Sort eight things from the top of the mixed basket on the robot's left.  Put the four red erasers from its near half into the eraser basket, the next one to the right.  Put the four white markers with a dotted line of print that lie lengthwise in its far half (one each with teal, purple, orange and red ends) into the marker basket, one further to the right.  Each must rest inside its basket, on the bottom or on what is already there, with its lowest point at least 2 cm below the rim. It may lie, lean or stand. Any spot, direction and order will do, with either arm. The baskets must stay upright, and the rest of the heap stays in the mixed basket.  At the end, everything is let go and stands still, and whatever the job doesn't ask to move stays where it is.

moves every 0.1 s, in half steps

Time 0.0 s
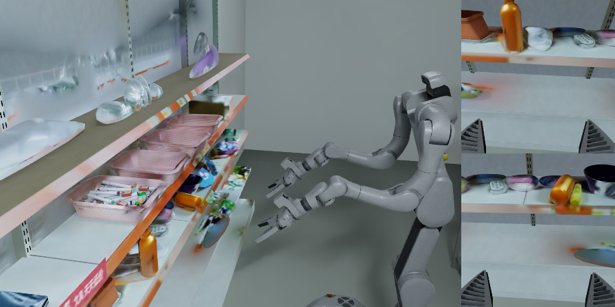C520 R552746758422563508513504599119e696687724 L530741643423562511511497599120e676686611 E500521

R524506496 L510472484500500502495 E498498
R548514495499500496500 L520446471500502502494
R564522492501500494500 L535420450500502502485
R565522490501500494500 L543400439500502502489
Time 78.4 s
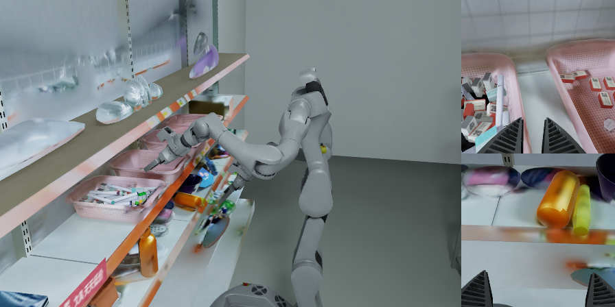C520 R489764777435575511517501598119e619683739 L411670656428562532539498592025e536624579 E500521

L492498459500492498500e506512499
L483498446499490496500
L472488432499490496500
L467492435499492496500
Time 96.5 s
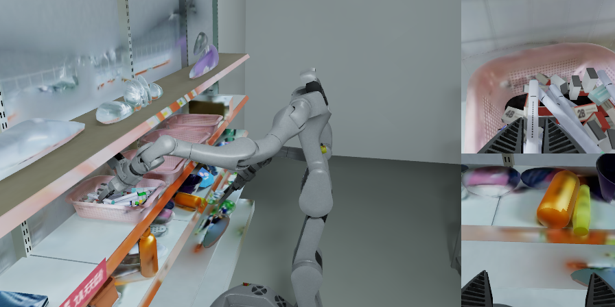C520 R489764777435575511517501598119e619683739 L374683614434566536546498589024e514621591 E500521

L498500498500498500476
L498500498500498500476
L500500500500500500489
L500500500500500500490
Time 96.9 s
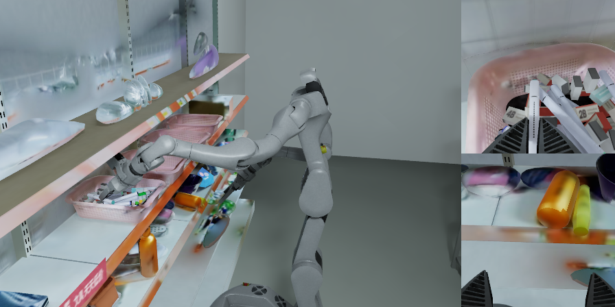C520 R489764777435575511517501598119e619683739 L374683614434566536546498589012e515621591 E500521

L500500500500500500490
L514484497
L528466497
L541472502502498502490
L549488509503498504490
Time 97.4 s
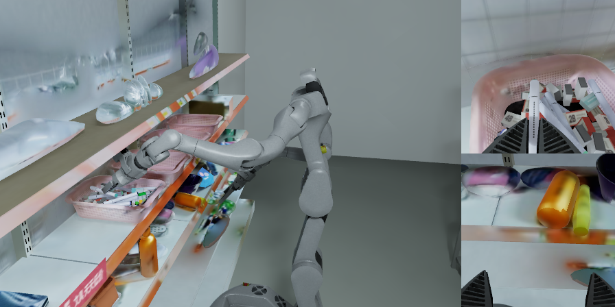C520 R489764777435575511517501598119e619683739 L379675615431563537545498589012e520621587 E500521

L553508512
L551514512498500498490
L545508513500500500490
L545514513500500500490
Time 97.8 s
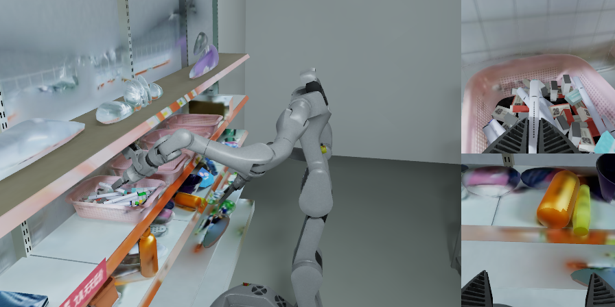C520 R489764777435575511517501598119e619683739 L387673617430561537545498589012e530624582 E500521

L545514513e538530486
L546512515500498498490e537532489
L545514522502500500490
L545514520
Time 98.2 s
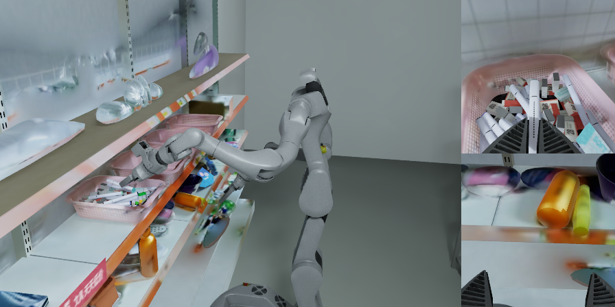C520 R489764777435575511517501598119e619683739 L395671620428559536544499590012e537628579 E500521

L547512519502500500490
L547504521
L548496527502500500490
L546480528502498502490
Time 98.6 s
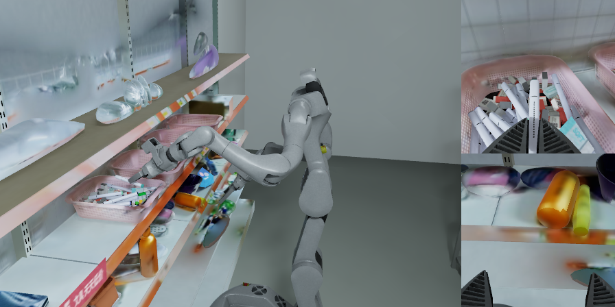C520 R489764777435575511517501598119e619683739 L403668623426557536543498590012e544632578 E500521

L528492519
L512508510e507494496
L503506504e503488495
hold
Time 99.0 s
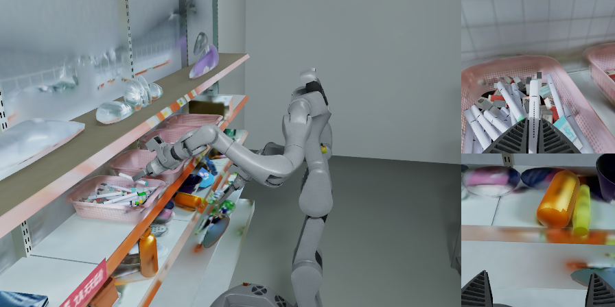C520 R489764777435575511517501598119e619683739 L405667625426557536543498590012e546633577 E500521

hold
hold
L500484533502504500490
L501466565
L509466596498508500490
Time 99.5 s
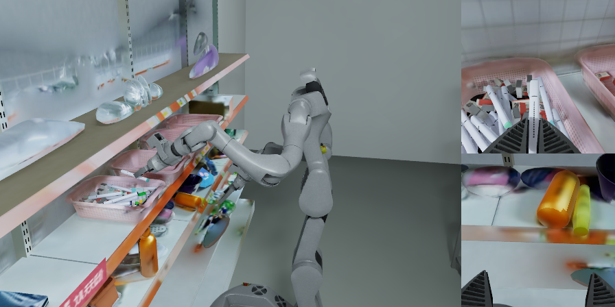C520 R489764777435575511517501598119e619683739 L406666634428558538545497589012e542634579 E500521

L520480620498510502490e468504512
L526488633500510502490e467510517
L528494629498510502490
L528490633500510502490
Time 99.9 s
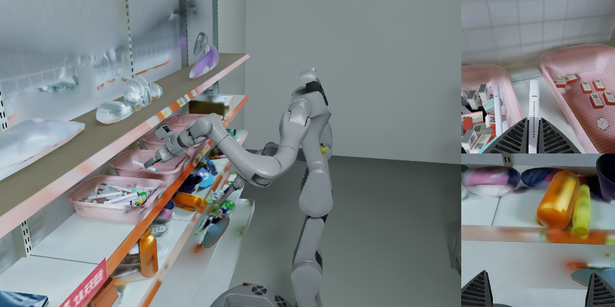C520 R489764777435575511517501598119e619683739 L412666660431559542550498586012e534637583 E500521

L527488639500510502490
L526488642500512502490e438508539
L528486641502512502490e443490534
L519480627501506504490
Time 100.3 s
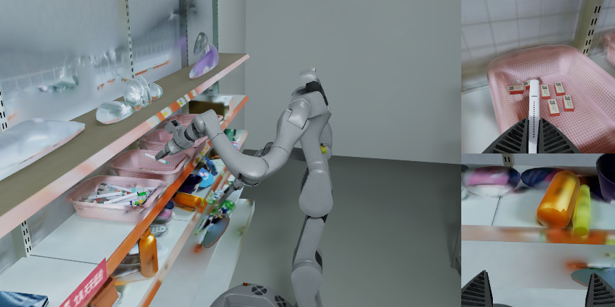C520 R489764777435575511517501598119e619683739 L418668688435560546556497583012e522641592 E500521

L520480633501506504490
L524480640503508504490e435488554
L524480640503508504490e436478556
L518476631503506504490
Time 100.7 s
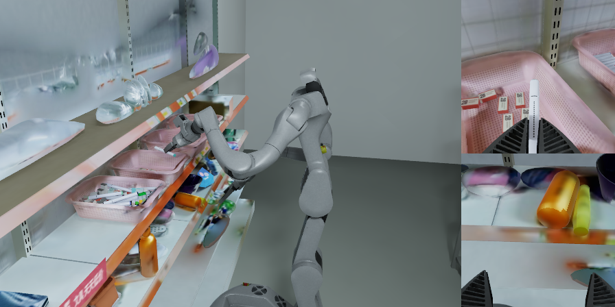C520 R489764777435575511517501598119e619683739 L424669715437560549560498580012e509640604 E500521

L519476637503506504490
L523482638502506502490
L525484636504506501490e447474582
L524486634504506501490e449448573
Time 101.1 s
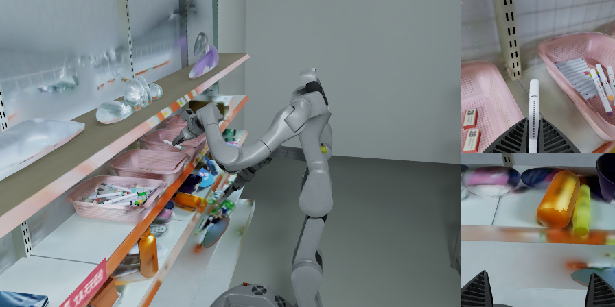C520 R489764777435575511517501598119e619683739 L430670743440561553564497577012e498639622 E500521

L513480626503504504490
L511476630501504506490
L519480637503504504490e465444603
L514474634503504504490
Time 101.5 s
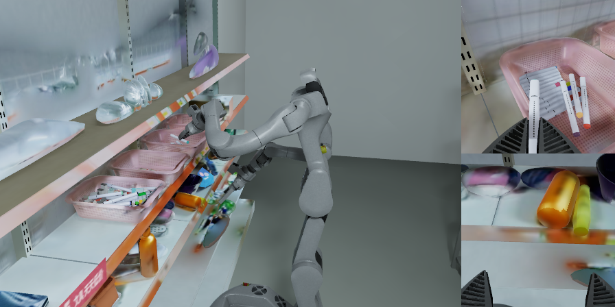C520 R489764777435575511517501598119e619683739 L435670769441560554566497575012e491629640 E500521

L516476631
L521486606502504502490
L520492582
L509494543
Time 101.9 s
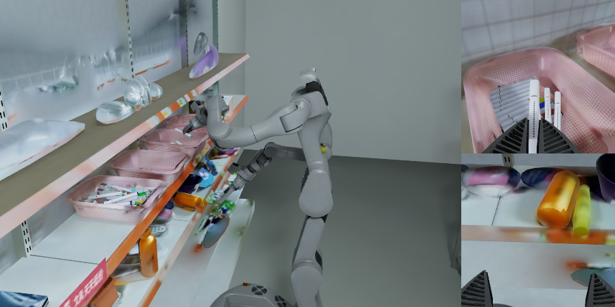C520 R489764777435575511517501598119e619683739 L438669787442559556568497573012e490626656 E500521

L503494516
L496494503
L496496501
L496496501
L496496501
hold
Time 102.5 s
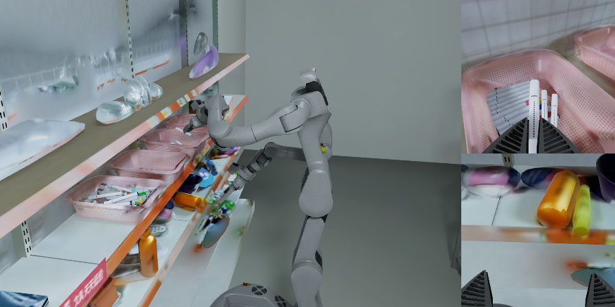C520 R489764777435575511517501598119e619683739 L438668788442559556568497573012e491625658 E500521

hold
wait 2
L485516505498494498490
L469532510495486497490
L460552514495480495490
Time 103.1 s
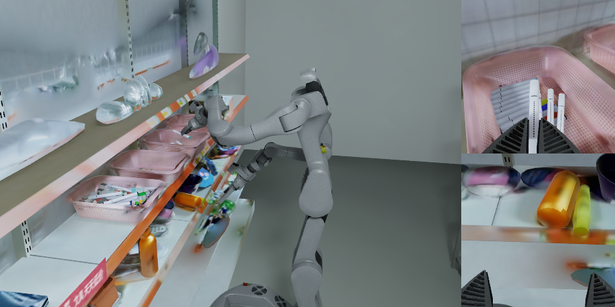C520 R489764777435575511517501598119e619683739 L433673790439561551563498578012e492625663 E500521

L457566519495476493490
L459576518494476491490
L465574519496476493490
L475562517497486496490
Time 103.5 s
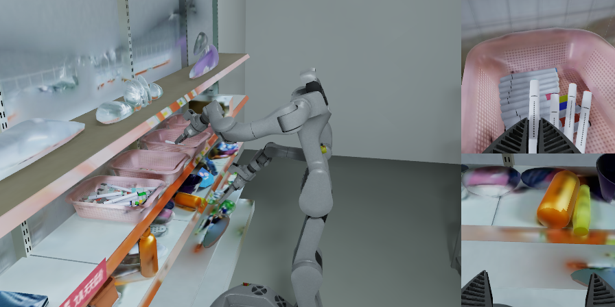C520 R489764777435575511517501598119e619683739 L425687792435565538549498587012e496624676 E500521

L487552517
L491530508
L494516503
L498508502500498498514
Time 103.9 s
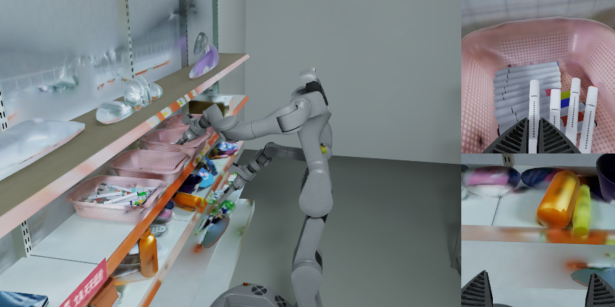C520 R489764777435575511517501598119e619683739 L423693794435566537549498587012e498624680 E500521

L500502500500498498514
L502498502502500500513
hold
hold
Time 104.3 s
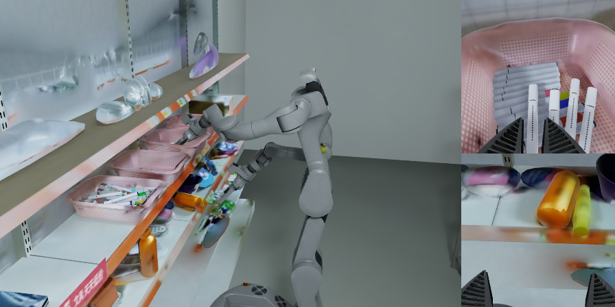C520 R489764777435575511517501598119e619683739 L423693794435566538549498587024e498624680 E500521

L500504498
hold
hold
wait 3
L513464495500502500500
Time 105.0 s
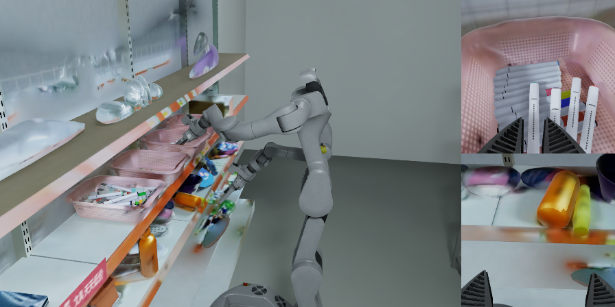C520 R489764777435575511517501598119e619683739 L423692794435566538548498588024e498624679 E500521

L524428489500506502500
L542410484503518506500
L551408480506526509500
L562416465506530511518
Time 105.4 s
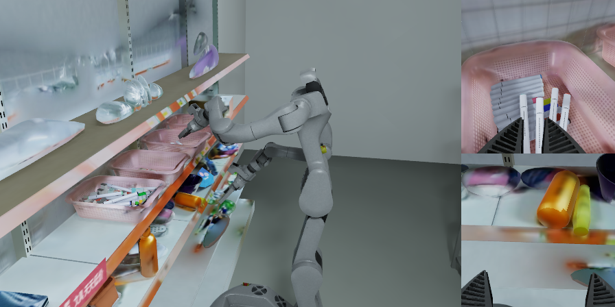C520 R489764777435575511517501598119e619683739 L434675792439562549560496580029e492623666 E500521

L566418454505530513518
L557446446504522509539
L552478445501516506532e492498416
L530498464500508502516
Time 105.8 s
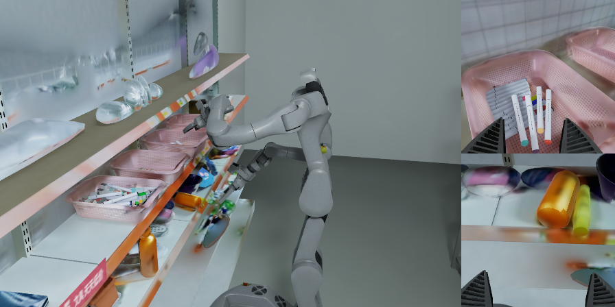C520 R489764777435575511517501598119e619683739 L445665783443557559571497570071e489621649 E500521

L507504484
L502504498
L504504501
L502504502
hold
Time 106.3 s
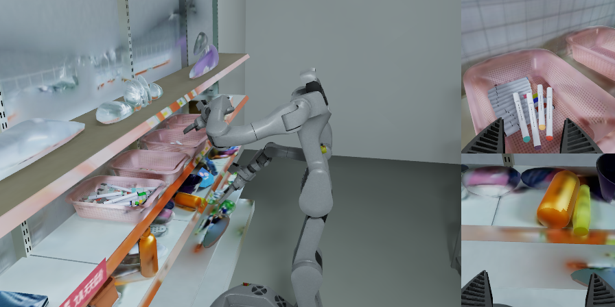C520 R489764777435575511517501598119e619683739 L446665782443557560571498570072e489621647 E500521

hold
hold
hold
hold
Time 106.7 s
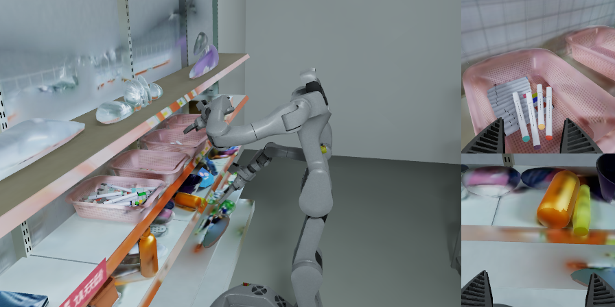C520 R489764777435575511517501598119e619683739 L446665782444557560571498570072e489621647 E500521

hold
hold
hold
hold
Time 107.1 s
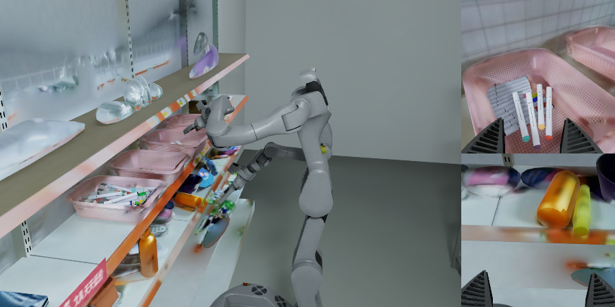C520 R489764777435575511517501598119e619683739 L446666782444557560571497570072e489621647 E500521

hold
hold
hold
hold
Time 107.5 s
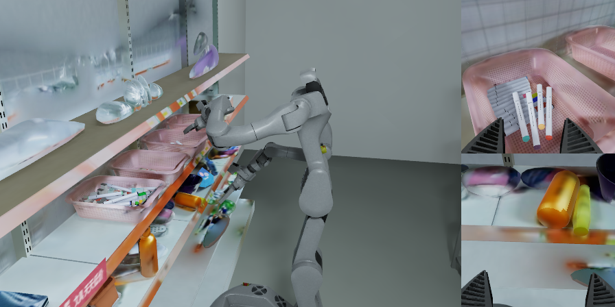C520 R489764777435575511517501598119e619683739 L446666782444557560571497570072e489621647 E500521

done
